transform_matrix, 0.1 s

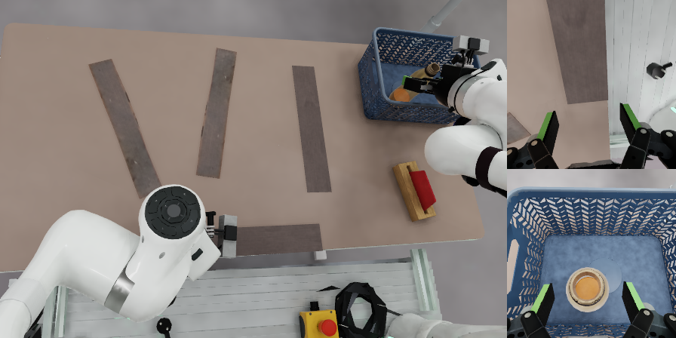R 637 -411 118, 65 -1 -76, -1 -100 0, 87. L 252 210 50, 1 0 -100, -100 -2 -1, 80. Camera 146 208 857, 31 -21 -93, -5 -98 20
right matrix: 0.757 -0.005 0.654 0.637 -0.001 -1.000 -0.007 -0.411 0.654 0.005 -0.757 0.118; gripper: 0.087
left matrix: 0.018 -1.000 0.008 0.252 -1.000 -0.018 0.002 0.210 -0.002 -0.009 -1.000 0.050; gripper: 0.080

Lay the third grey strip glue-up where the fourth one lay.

right matrix: 0.757 -0.005 0.653 0.625 0.000 -1.000 -0.007 -0.411 0.654 0.006 -0.757 0.135; gripper: 0.084
left matrix: 0.019 -1.000 0.009 0.252 -1.000 -0.019 0.002 0.211 -0.002 -0.009 -1.000 0.034; gripper: 0.081
